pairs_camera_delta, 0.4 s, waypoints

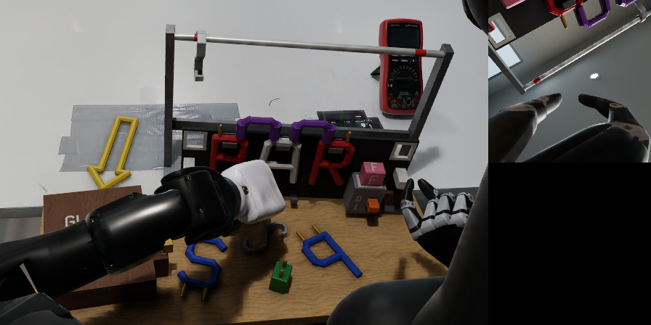R 219 25 762, -34 -81 48, -79 -4 -62, 16, tips -6 92 167, -6 134 176, -16 96 119, -34 97 119, -51 98 109. L 1 90 861, -25 42 87, 83 -38 42, 24, tips -14 95 170, -15 145 177, 1 103 122, 22 107 121, 38 110 118. Camera 719, 10 -71 -70

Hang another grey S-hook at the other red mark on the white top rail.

R: position x=+0 y=+0 z=+0 rotation rx=-0.1 ry=+0.1 rz=+0.0 grip=+4 thumb thumb_x=+0 thumb_y=+1 thumb_z=+0 index index_x=+0 index_y=-1 index_z=+0 | L: position x=+6 y=+20 z=+10 rotation rx=-10.4 ry=-1.5 rz=-7.0 grip=+6 thumb thumb_x=+0 thumb_y=+1 thumb_z=+0 index index_x=+0 index_y=-1 index_z=+0
